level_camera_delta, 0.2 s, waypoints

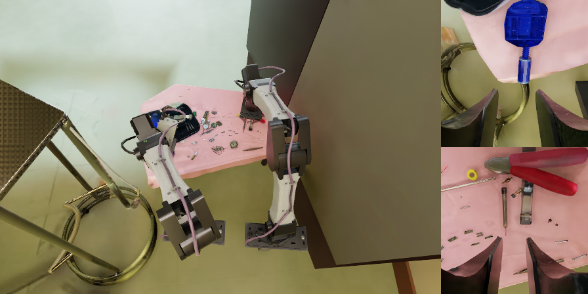R 114 842 555, 4 94 33, 98 4 -22, 25. L -216 810 367, -11 90 43, 96 21 -20, 40. Camera 906, 0 89 46, 100 0 0

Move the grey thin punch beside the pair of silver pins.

R494508509500501501501 L498501503501500501499
